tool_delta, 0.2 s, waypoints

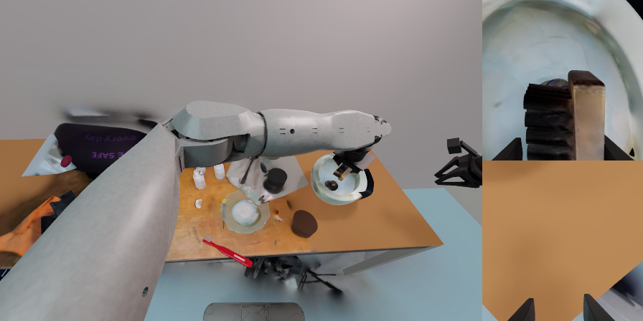R 634 445 315, -30 93 23, 62 1 79, 28. L 388 488 399, 23 95 19, 63 0 -78, 44. Base. Head 0 48. Camera 656, 0 75 66, 100 0 0

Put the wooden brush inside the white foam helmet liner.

R500500500500500500501 L499498515500500500489
